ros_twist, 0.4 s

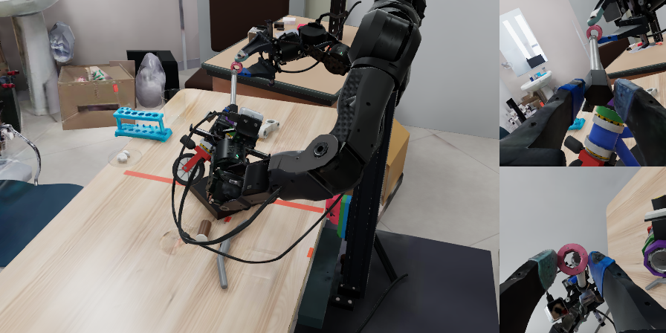R 319 -28 325, 69 71 -14, 0 -20 -98, 25. L 276 124 286, 28 -92 26, -82 -37 -44, 24. Camera -55 1004 776, 27 -79 -55, -95 -32 0

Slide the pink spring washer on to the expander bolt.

right_twist: {linear: {x: -0.002, y: 0.006, z: -0.005}, angular: {x: 0.03, y: 0.01, z: -0.01}}
right_gripper: {position: 0.000}
left_twist: {linear: {x: 0.000, y: 0.000, z: 0.000}, angular: {x: 0.00, y: 0.00, z: 0.00}}
left_gripper: {position: 0.000}
